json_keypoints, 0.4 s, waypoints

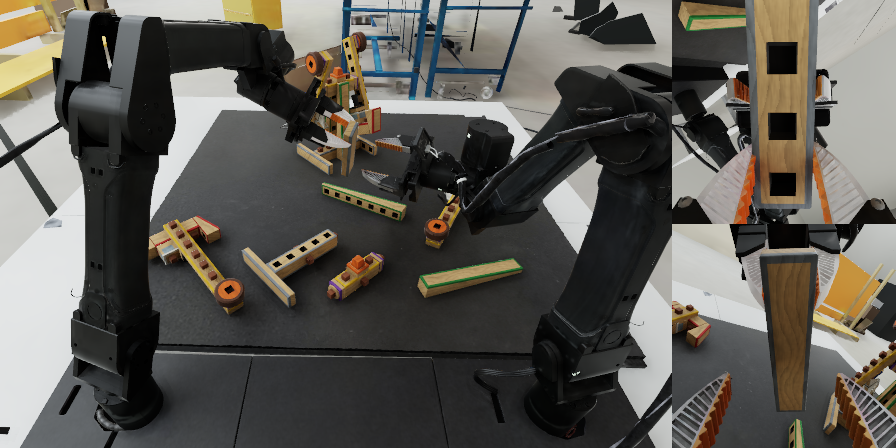R 365 -63 222, 44 90 -1, 79 -38 48, 63. L 370 -1 270, -16 -89 -43, 78 -38 50, 31. Camera -218 11 557, 77 0 -64, 1 -100 1
{"right": {"points": [311.7, -170.9, 224.2, 331.9, -47.4, 202.5, 397.6, -79.2, 242.5]}, "left": {"points": [389.6, 106.0, 321.1, 389.8, -10.3, 282.3, 350.4, 9.0, 257.1]}}

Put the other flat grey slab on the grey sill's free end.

{"right": {"points": [336.0, -131.2, 227.4, 357.1, -8.0, 205.0, 421.5, -39.4, 246.8]}, "left": {"points": [389.0, 106.2, 321.1, 384.3, -8.1, 279.7, 354.0, 7.1, 259.9]}}
